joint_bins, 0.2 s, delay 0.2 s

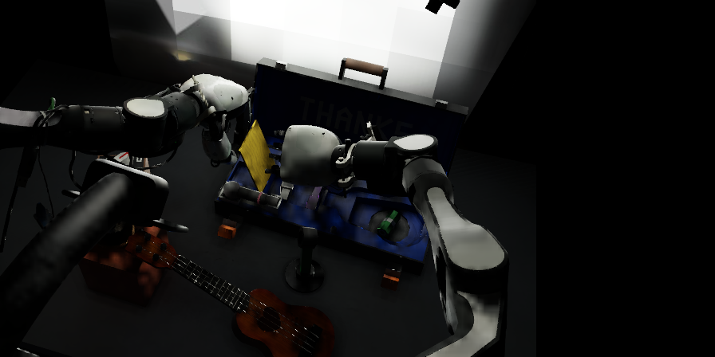R joints -21 -93 117 -93 62 -30, 560 -46 72, -2 16 -99, -1 99 16, 30, tips -48 -100 66, -48 -43 71, -30 -74 2, -42 -74 -12, -52 -71 -29. L joints 28 -71 70 82 35 -34, 529 76 124, 1 -38 -92, 100 -3 3, 16, tips 12 -90 76, 12 -47 77, 18 -73 14, 36 -72 6, 55 -70 -2. Camera -148 -204 938, 60 20 -77, 31 -95 0

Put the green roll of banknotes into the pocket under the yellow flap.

128 133 131 124 130 140 100 128 128 128 128 128 128 128 128 128 128 128 128 128 128 128 128 128 128 128 128 128 0 128 128 128 128 128 128 128 128 128 128 128 128 128 128 128
